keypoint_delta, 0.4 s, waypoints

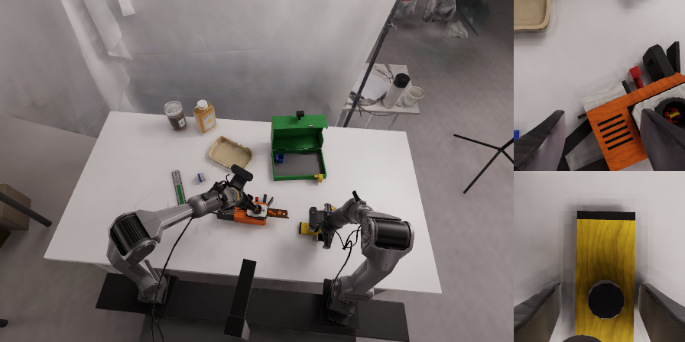R 230 1045 364, -34 94 5, 14 0 99, 60. L -53 933 452, 18 88 45, 85 9 -52, 55. Camera 1059, 0 86 51, 100 -1 0

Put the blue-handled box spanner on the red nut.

R487456506499500500499499500 L466503546455519475469514461
